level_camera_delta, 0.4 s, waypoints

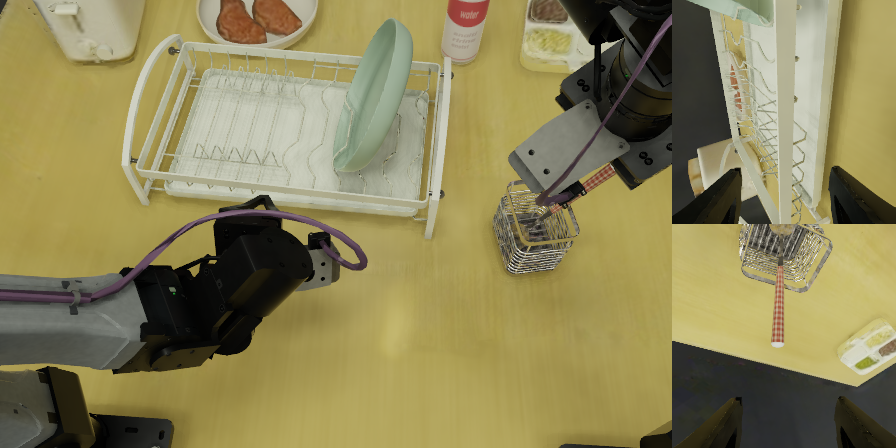R 240 441 329, 22 92 33, -52 -18 84, 47. L -108 598 340, 8 47 88, -6 88 -47, 44. Camera 708, -3 87 49, 100 4 0

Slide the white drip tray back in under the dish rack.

done
